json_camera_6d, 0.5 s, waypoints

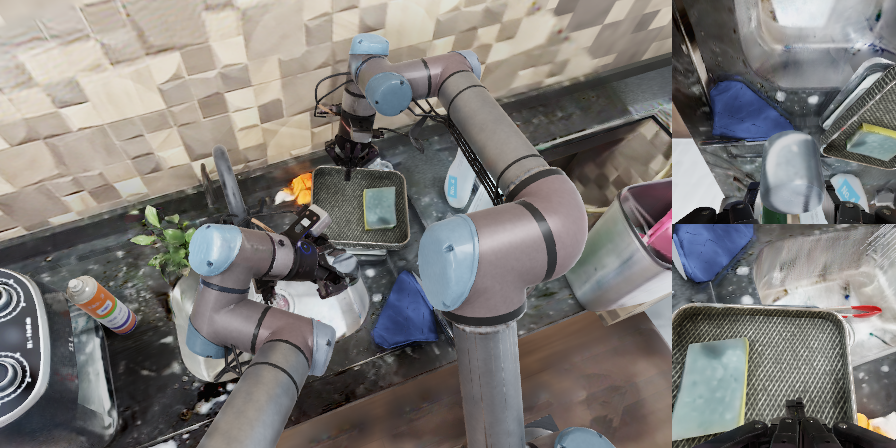R 27 -119 1077, -13 76 64, -99 -6 -13, 1. L 18 80 872, 65 14 74, -34 -82 46, 52. Camera 1025, 0 -50 -86
{"right": {"position": [0.027, -0.119, 1.077], "rotation": [0.060, 0.652, -0.756, -0.989, -0.063, -0.132], "gripper": 0.001}, "left": {"position": [0.018, 0.080, 0.872], "rotation": [-0.677, 0.550, 0.489, -0.339, -0.823, 0.456], "gripper": 0.052}}

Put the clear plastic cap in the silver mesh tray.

{"right": {"position": [0.010, -0.077, 1.142], "rotation": [0.049, 0.648, -0.760, -0.990, -0.070, -0.123], "gripper": 0.040}, "left": {"position": [0.027, 0.076, 0.872], "rotation": [-0.686, 0.515, 0.513, -0.282, -0.839, 0.464], "gripper": 0.012}}
